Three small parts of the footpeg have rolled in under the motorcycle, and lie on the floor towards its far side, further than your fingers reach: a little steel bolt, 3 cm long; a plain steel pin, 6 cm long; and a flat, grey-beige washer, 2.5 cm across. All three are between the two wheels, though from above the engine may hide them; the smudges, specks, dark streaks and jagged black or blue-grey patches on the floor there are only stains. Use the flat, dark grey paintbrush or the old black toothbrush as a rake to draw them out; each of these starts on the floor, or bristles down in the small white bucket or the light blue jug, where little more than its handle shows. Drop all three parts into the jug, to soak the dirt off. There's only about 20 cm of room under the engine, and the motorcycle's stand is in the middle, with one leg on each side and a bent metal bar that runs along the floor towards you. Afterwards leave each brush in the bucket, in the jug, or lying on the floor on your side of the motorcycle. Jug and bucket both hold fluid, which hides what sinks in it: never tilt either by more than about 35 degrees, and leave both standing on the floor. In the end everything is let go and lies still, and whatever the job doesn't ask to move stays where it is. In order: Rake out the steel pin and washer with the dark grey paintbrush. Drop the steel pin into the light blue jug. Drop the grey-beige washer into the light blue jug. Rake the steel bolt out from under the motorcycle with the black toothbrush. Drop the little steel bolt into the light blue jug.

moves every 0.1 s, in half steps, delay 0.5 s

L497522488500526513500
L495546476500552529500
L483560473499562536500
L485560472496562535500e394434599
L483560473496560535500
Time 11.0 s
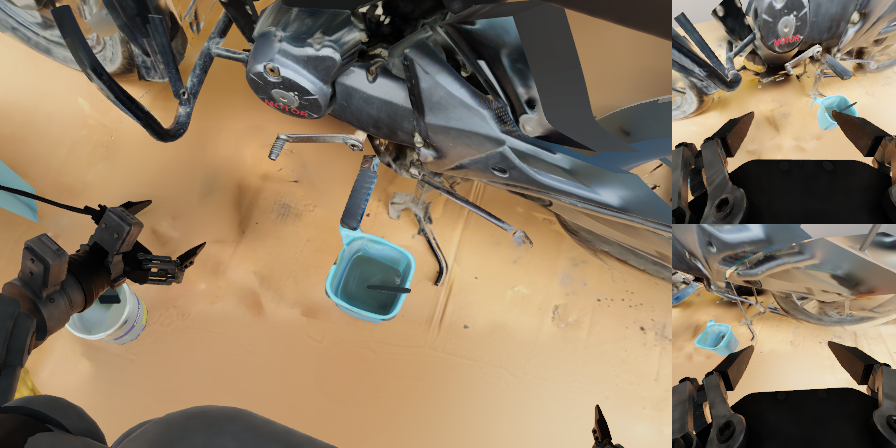C570 R596709264511561579599502484101e545650126 L447707330552559562578498437101e393666194

L488560470498560534500
L488560468498562534500
L488558468495562533500
L488558470495562533500
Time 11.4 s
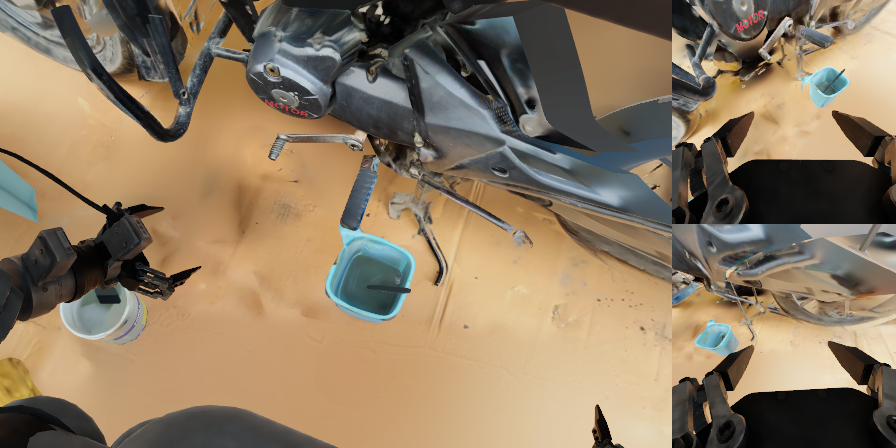C570 R596709264511561579599502484101e545650126 L447715325559569542549510414101e377658206

L489558472498562534500
L486554474500562533500
L483552473500562533500
L478548477500562533500
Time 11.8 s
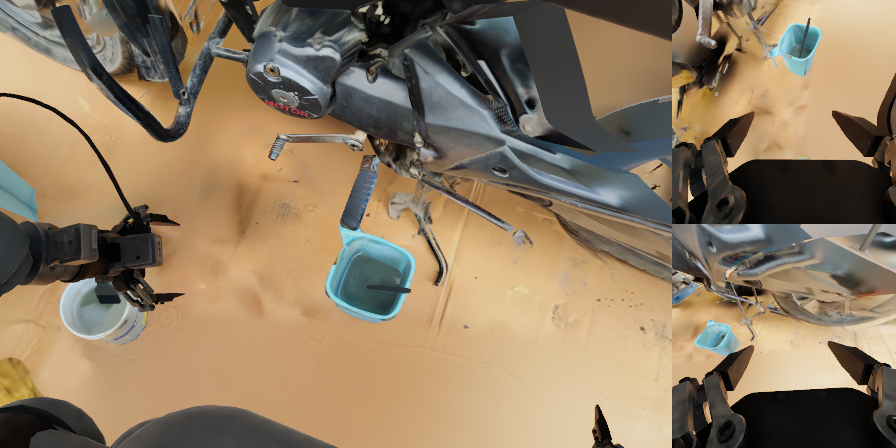C570 R596709264511561579599502484101e545650126 L444727319553584515503516401101e362646230

L475546479502564534500
L462542484504564533500
L450540481505566535500
L438528489509564529486
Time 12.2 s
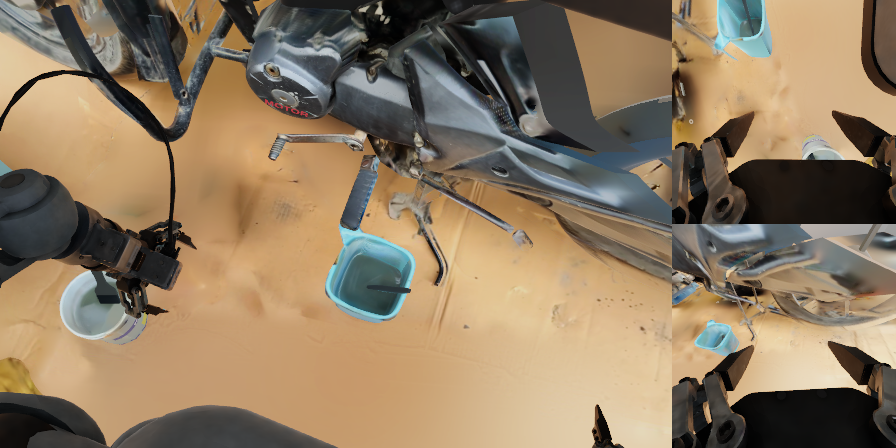C570 R596709264511561579599502484101e545650126 L442738314533594495456511411101e358632259

L431514503513564525486
L409490522518552516474
L406468539520540504482
L434476524513518499488
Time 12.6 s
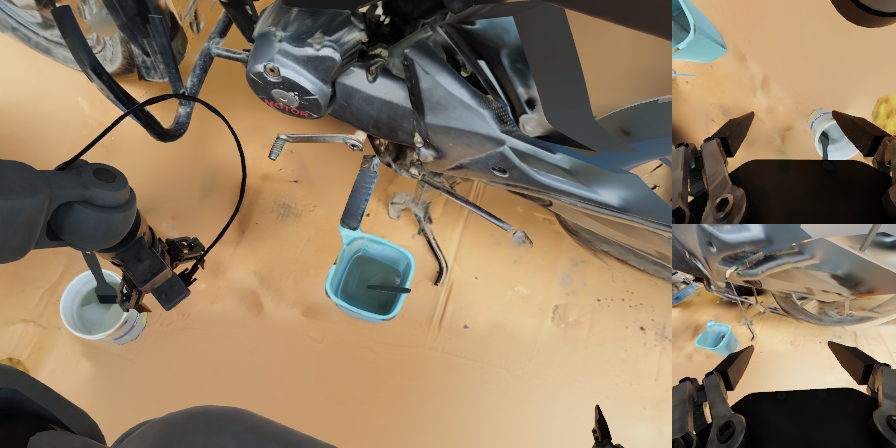C570 R596709264511561579599502484101e545650126 L436747312506599490420499440101e369608295

L430466534515516495482
L405454552523524492485
L398480551519518498484
L421518538512512501492
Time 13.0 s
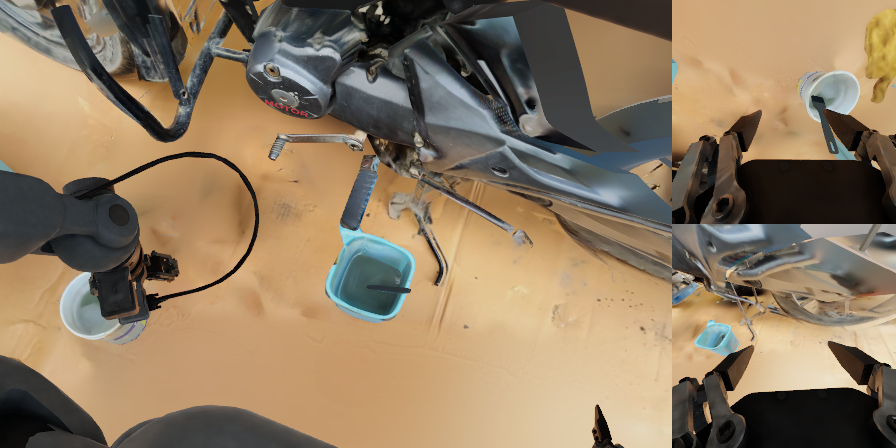C570 R596709264511561579599502484101e545650126 L420748316489599504403490478080e376599300

L463522521506506499495
L483508506
hold
hold
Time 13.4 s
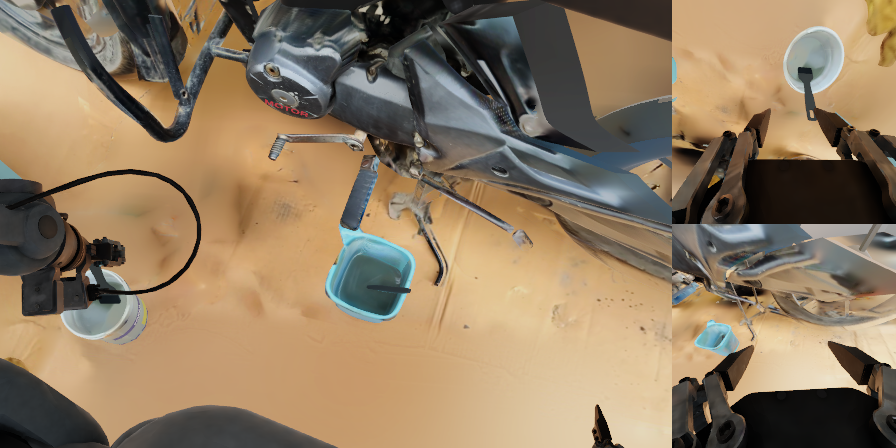C570 R596709264511561579599502484101e545650126 L405741325496598518400497493059e377584294

hold
L497526503504502500500
L493552508508502498500
L492560506506500499500
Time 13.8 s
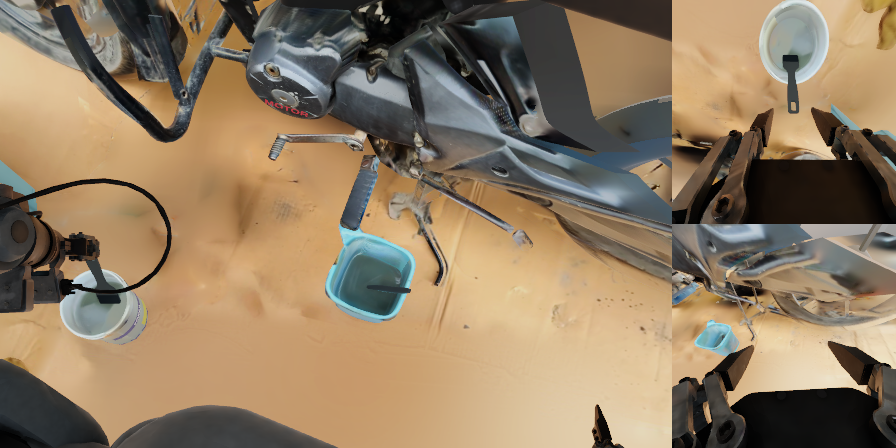C570 R596709264511561579599502484101e545650126 L398743328497597522400497497053e376585294

L491550513
L496542515
L496542515
L496524511502500499460
L496506506502500499460
L497498503501500502460
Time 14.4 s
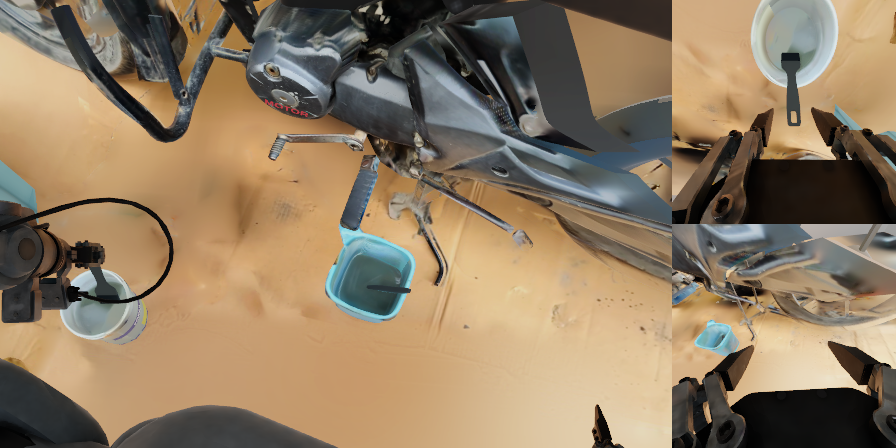C570 R596709264511561579599502484101e545650126 L397753330498596526400498498053e372594293

L497500499500500500477
L500500500500500500481
L497500499500500500481
L500500500500500500481
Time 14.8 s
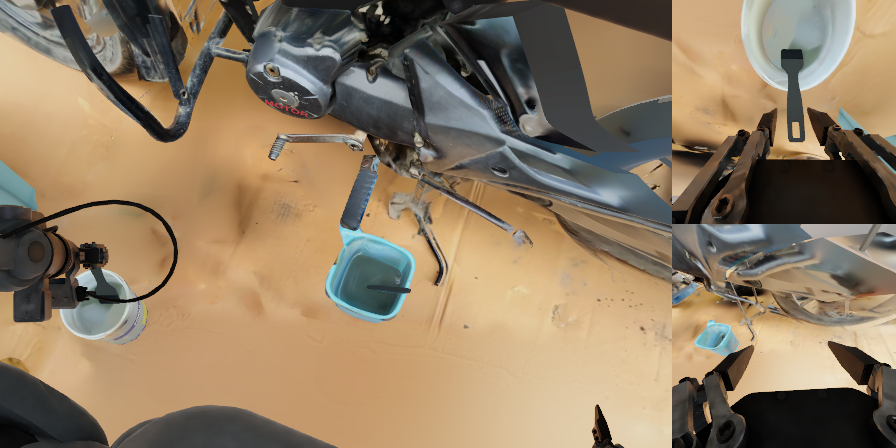C570 R596709264511561579599502484101e545650126 L397759332498596527400498498033e367603290

hold
hold
hold
hold
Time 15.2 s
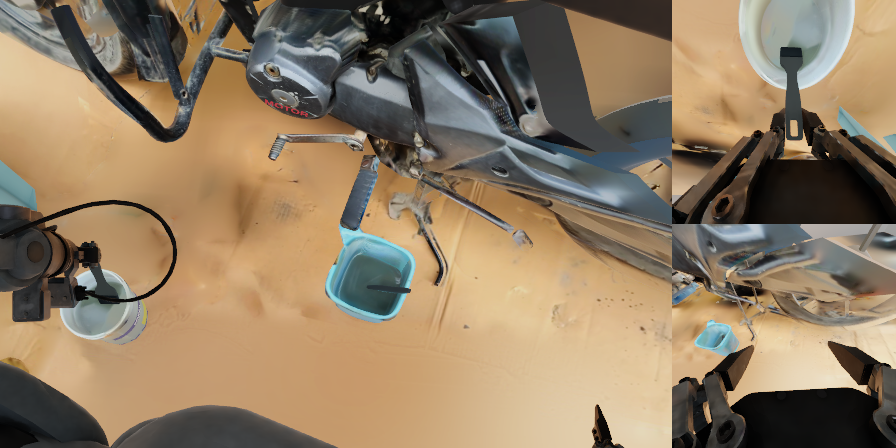C570 R596709264511561579599502484101e545650126 L397759332498596527400498498020e369601291

L504468498503504501490
L506436495504510500490
L515400489506520499490
L517384479506522499490
L517372475508526498490
L516368473509526496490
L519368474510528493490
L526368479511530491490
L564402499513534472490
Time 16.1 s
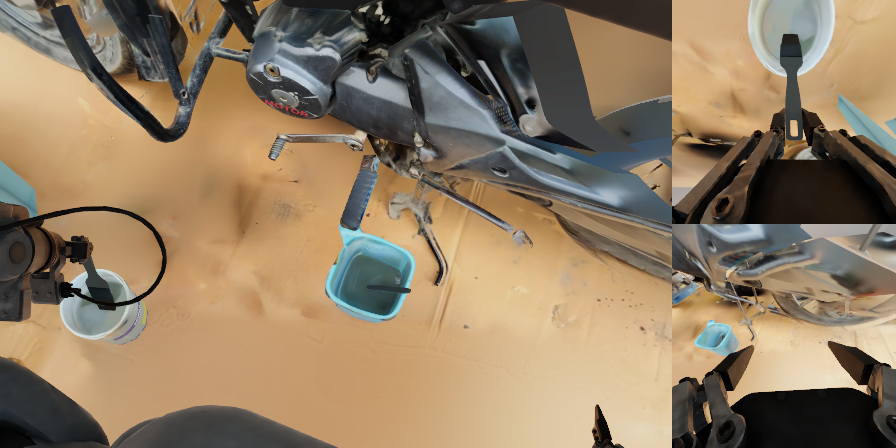C570 R596709264511561579599502484101e545650126 L398744332500595532400498508020e378584295

L598434521516538453490
L609482540526532455490
L605516557534524464490
L612552552537514474490e382636512
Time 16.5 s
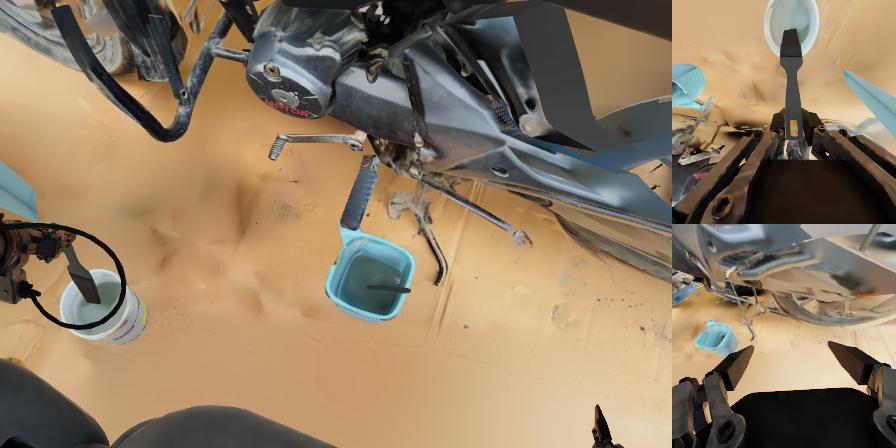C570 R596709264511561579599502484101e545650126 L402717328512592537404501529020e394559291

L598570556544504486490e381670504
L598578556546498490490
L589584554545496493490
L580590556547492496490
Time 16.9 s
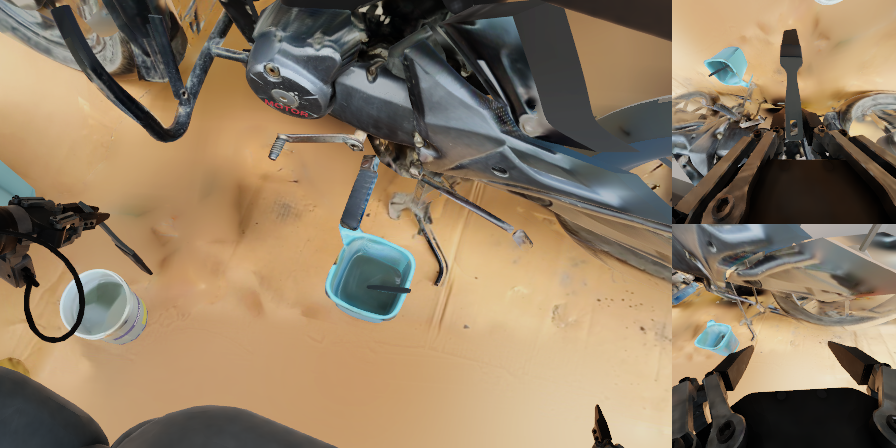C570 R596709264511561579599502484101e545650126 L422707333546577544417519553020e389560284

L572596557546490499490
L571596558546488499490
L566596562547488501490
L571592569540488501490
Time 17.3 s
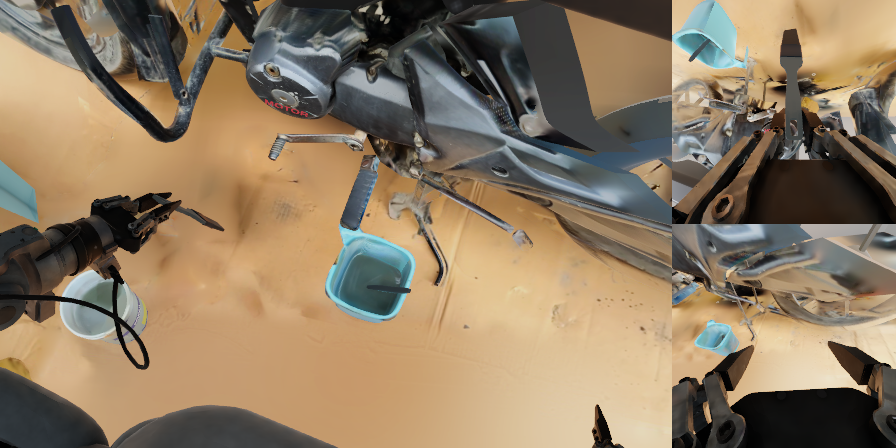C570 R596709264511561579599502484101e545650126 L443722344554556562422508562020e368597285

L571590573535490504490e618678466
L576566584524492504490e614630498
L573552592513494505490
L579524600505498506490
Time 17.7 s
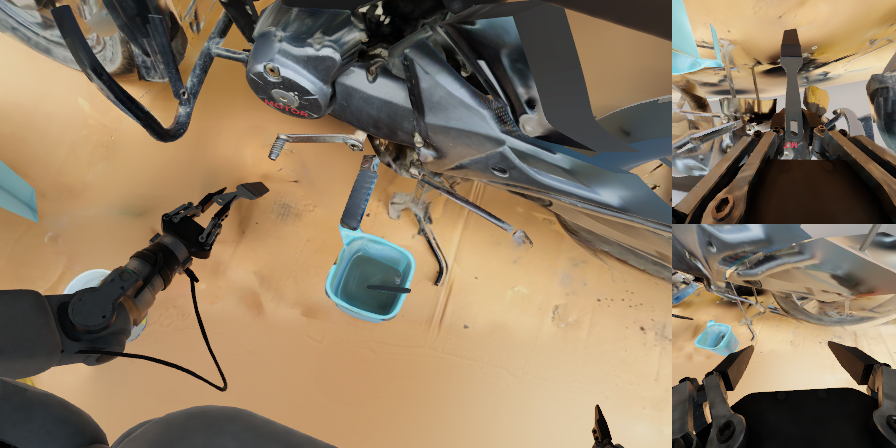C570 R596709264511561579599502484101e545650126 L460740354552530580419488557020e365648272

L584520598498500505490
L581508590497500503490
L576508584e574514570
L572508579497500503490e573506572
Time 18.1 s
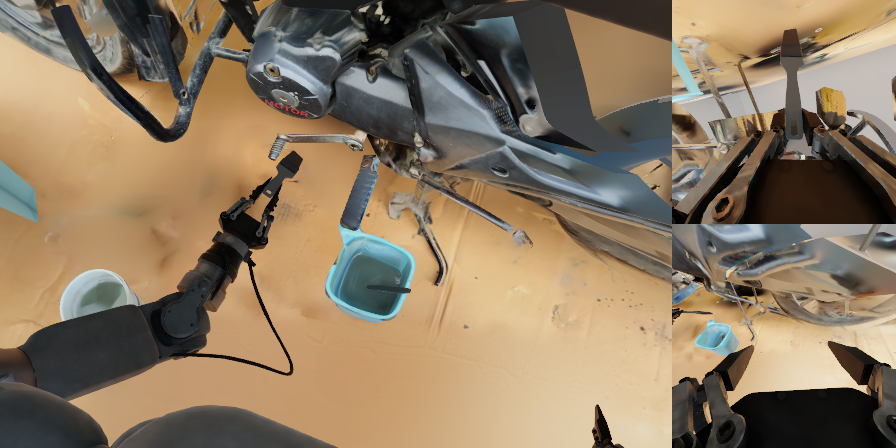C570 R596709264511561579599502484101e545650126 L477756367547514587416476549020e386682266

L573508579498500505490
L544502548
L514500516
L495504502
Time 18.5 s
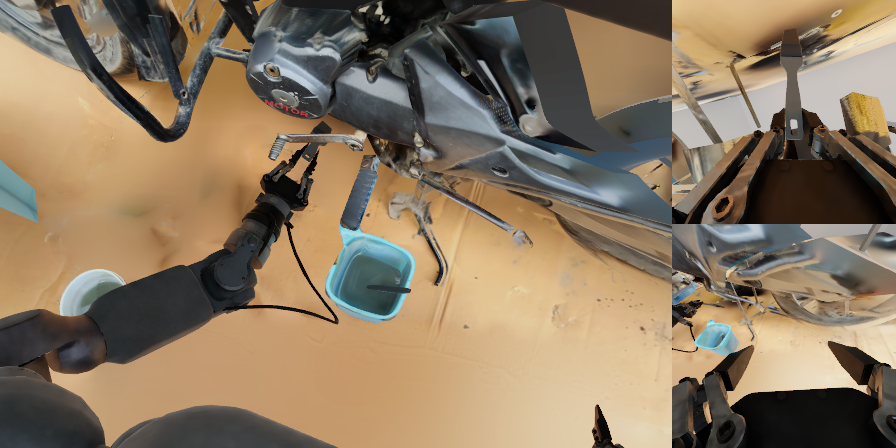C570 R596709264511561579599502484101e545650126 L493760386546516587416474548020e403690276

hold
hold
hold
L522500519502504499490
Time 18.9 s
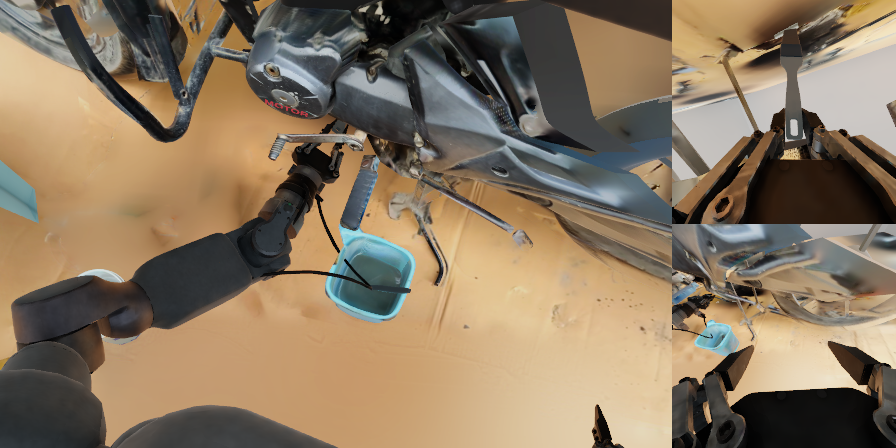C570 R596709264511561579599502484101e545650126 L505761397545518587417473548020e415692285

L541502536502506499490
L549496550504504498490
L546498552504504498490
L535514543494502507490e548484542
L523526536487500515490e528478542
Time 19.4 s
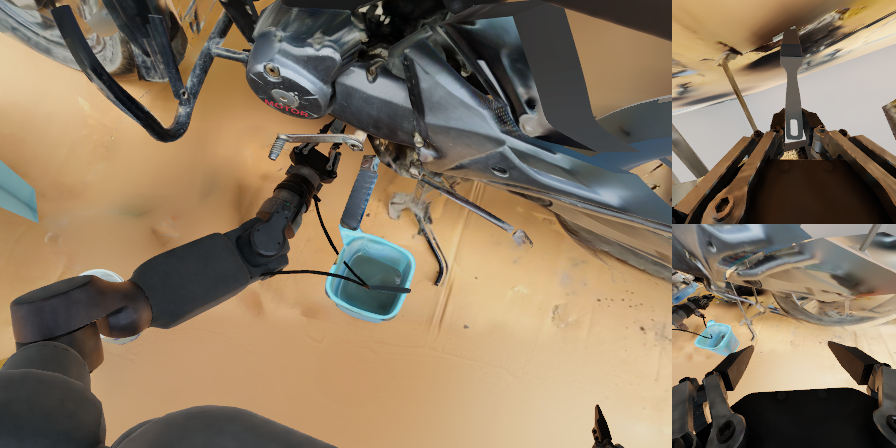C570 R596709264511561579599502484101e545650126 L505762398545518587417473549020e416692286

L506510508492502512490
L487498486
L471498471497502503490
L470498468495502504490
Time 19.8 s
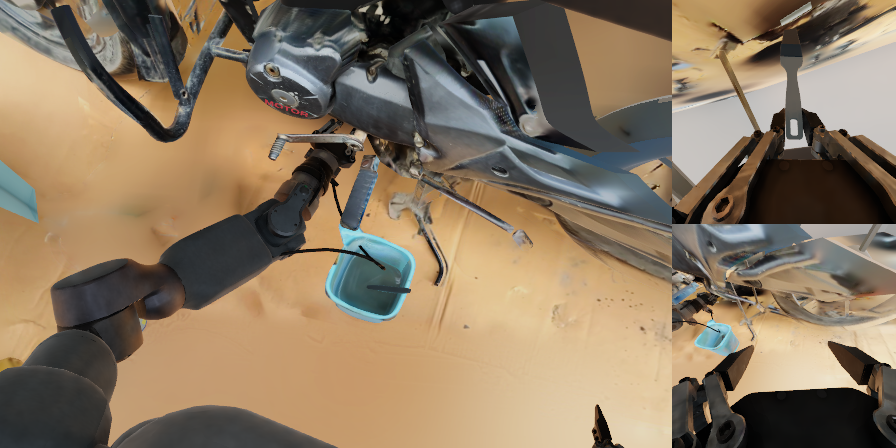C570 R596709264511561579599502484101e545650126 L514763406549518586419473552020e427692291

L472492467494502505490
L472492462494504505490
L470490463495504504490
L468494464495504504490e446478496
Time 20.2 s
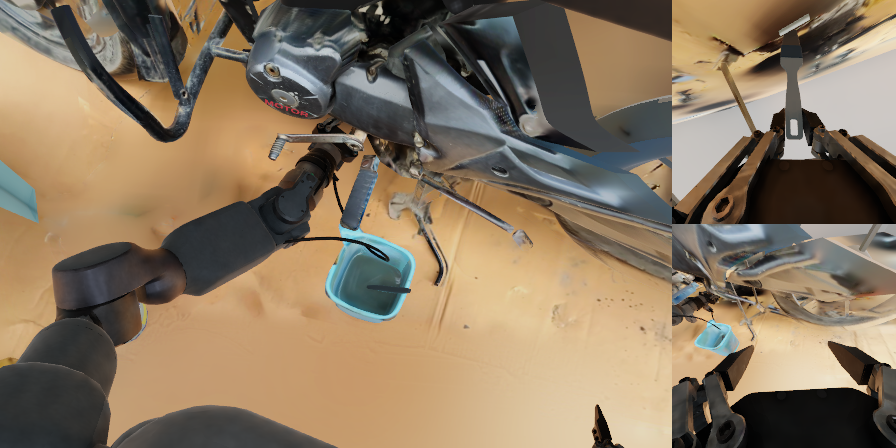C570 R596709264511561579599502484101e545650126 L514765407547525584421471553020e425689295

L470496463e452478496
L470496463498504501490
L470500463
L466498465500504500490
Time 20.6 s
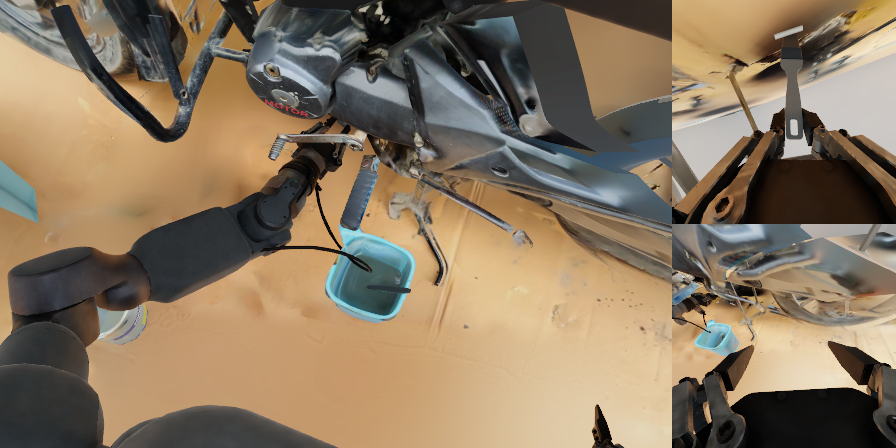C570 R596709264511561579599502484101e545650126 L506764401547531583423469556020e414686293

L481498478
L496500491
L505496498
L504496498
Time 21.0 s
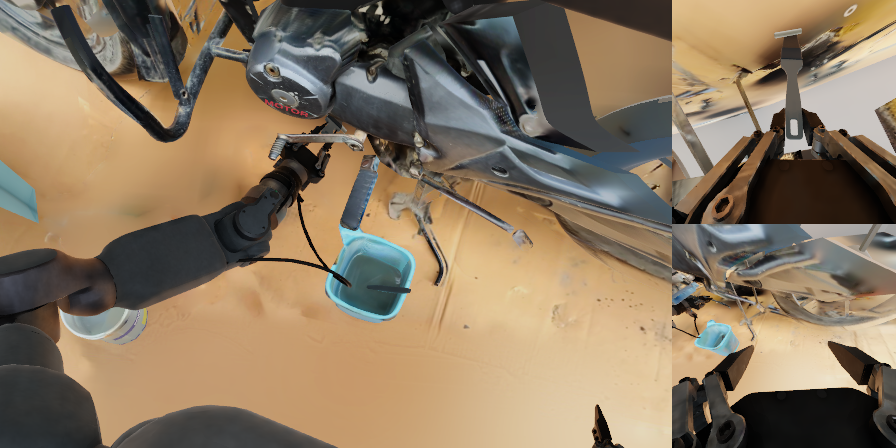C570 R596709264511561579599502484101e545650126 L499763395548533581425469558020e404683292

L504498498
hold
hold
hold
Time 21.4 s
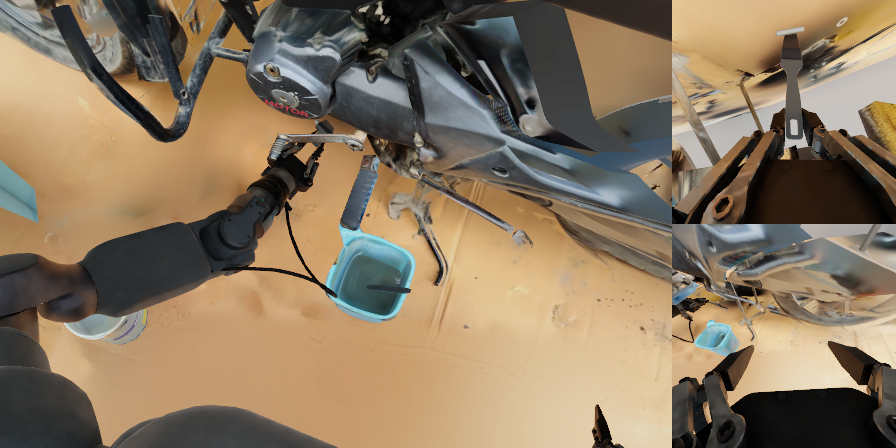C570 R596709264511561579599502484101e545650126 L495763391549534580425469559020e400681290

hold
L483496492495506502490
L466494487491510509490
L443490482492510510490
L449490471491510509490
L448498462494510505490
L448498462497508503490
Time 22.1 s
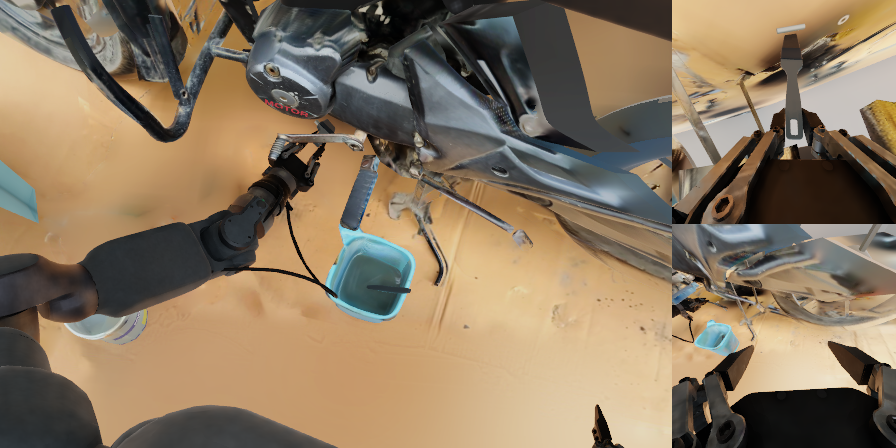C570 R596709264511561579599502484101e545650126 L496763391550534580426469560020e399680290

L445502461497508503490
L445502461496508502490
L440502466498508501490
L440502466498508501490
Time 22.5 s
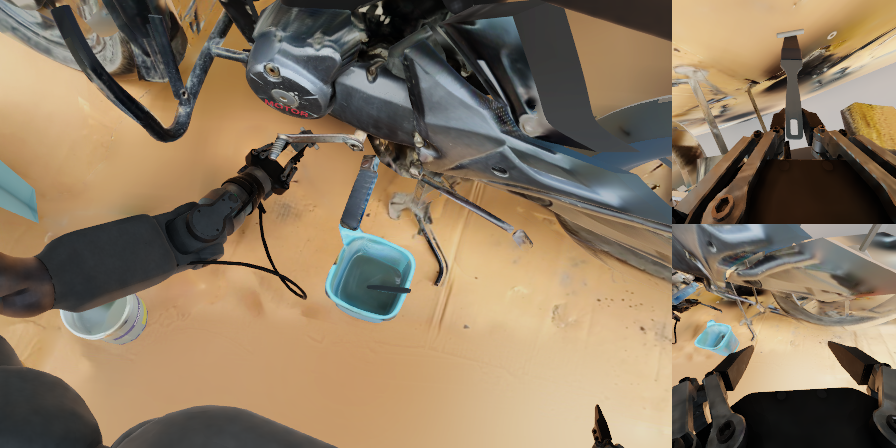C570 R596709264511561579599502484101e545650126 L485761387553541574432468566020e388672290

L447504471499506503490
L456502476
L461502478500506500490
L461502478500506500490
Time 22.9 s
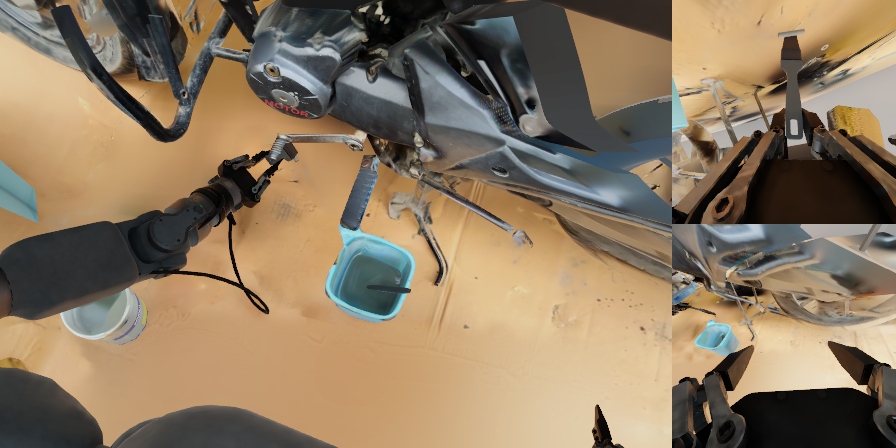C570 R596709264511561579599502484101e545650126 L474761380557543570436468570020e380665287

L452504482499504503490
L455504479498504501490
L471502489
L488504497
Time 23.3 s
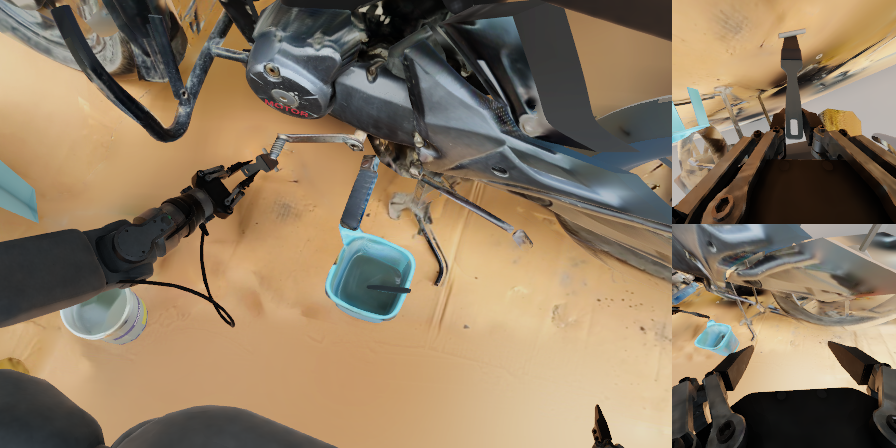C570 R596709264511561579599502484101e545650126 L464761374559543568440468573020e375659285

Le498504492
hold
hold
hold
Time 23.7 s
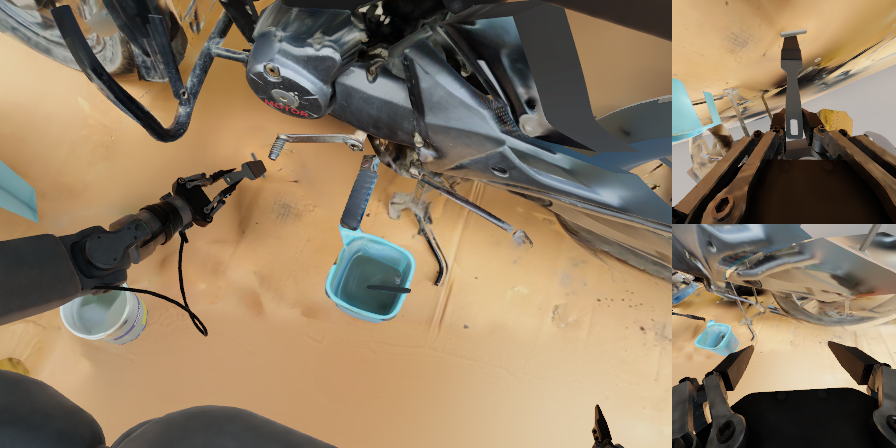C570 R596709264511561579599502484101e545650126 L457761370561543566442468575020e372655283

hold
hold
L511482524505490496490
L523466545507480492490
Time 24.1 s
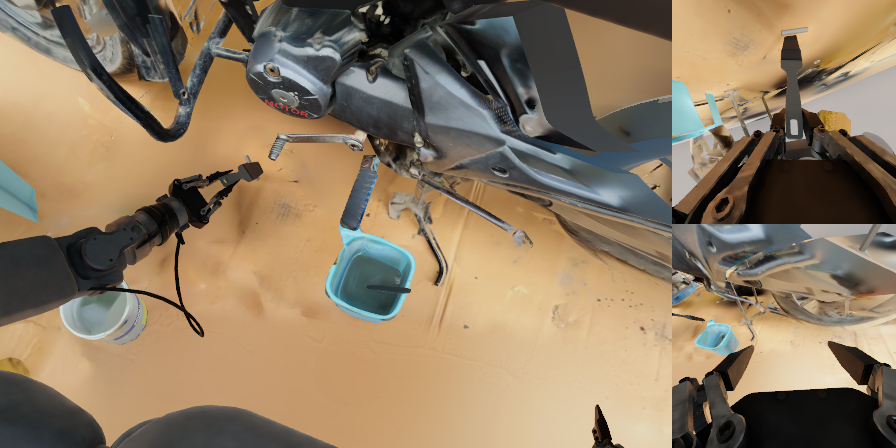C570 R596709264511561579599502484101e545650126 L456761370561544566442469575020e371655283

L535482576515462480490
L533506601522446472490
L538526606520450476490
L537522615516458482490
L541508618513476490490e616582517
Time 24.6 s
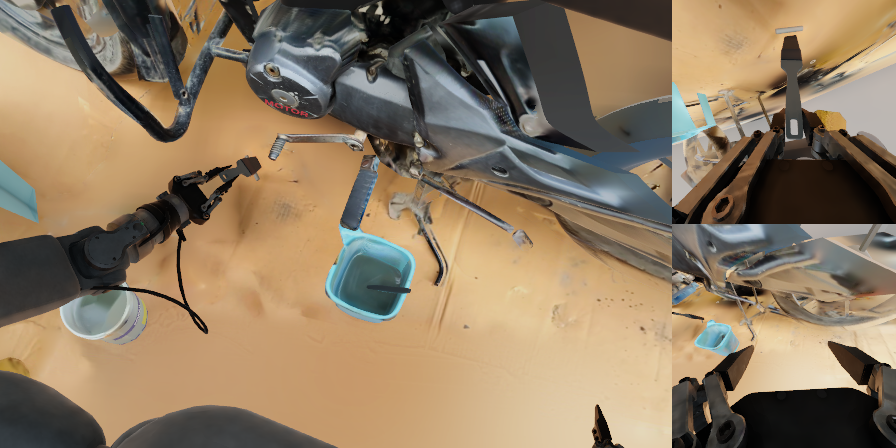C570 R596709264511561579599502484101e545650126 L456760373558542570438468572020e373658282

L549508603509492496490e606554524
L534512588
L534510579
L529514559493498508490
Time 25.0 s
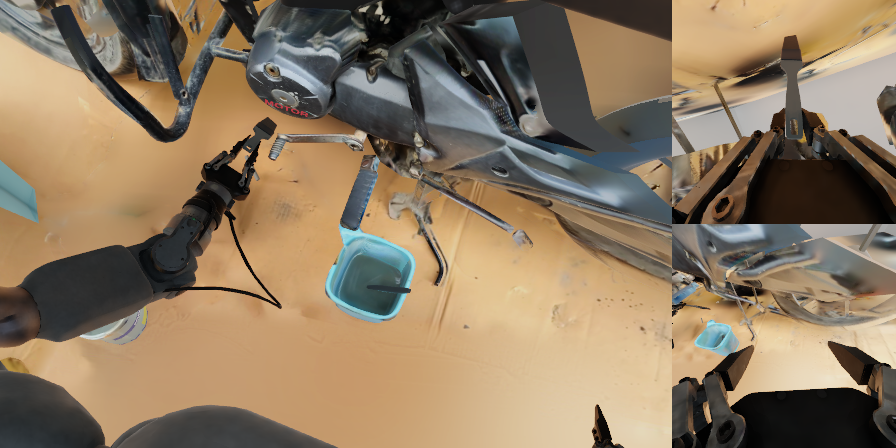C570 R596709264511561579599502484101e545650126 L465761392538524589414473544020e389677283

L520520544482498515490
L497512508487500510490
L483502477493500503490
L469508457493500503490
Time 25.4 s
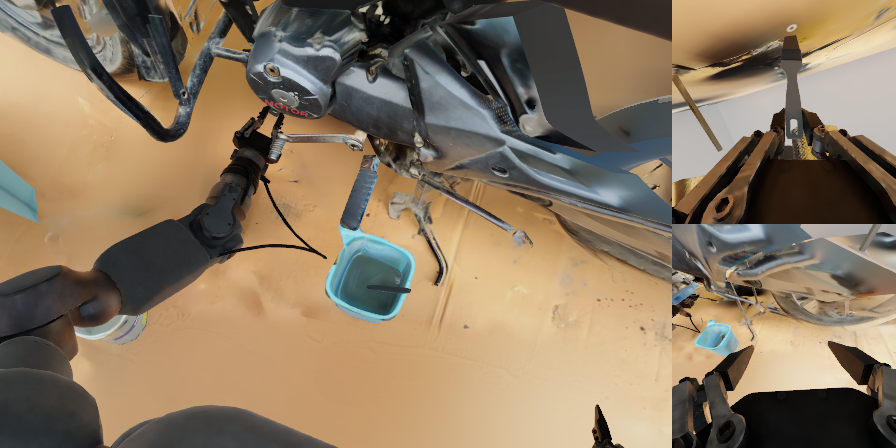C570 R596709264511561579599502484101e545650126 L476764411533518593411475537020e409688288

L473504455493500503490
L474500453493500503490
L471498452493498503490
L471496452491498504490
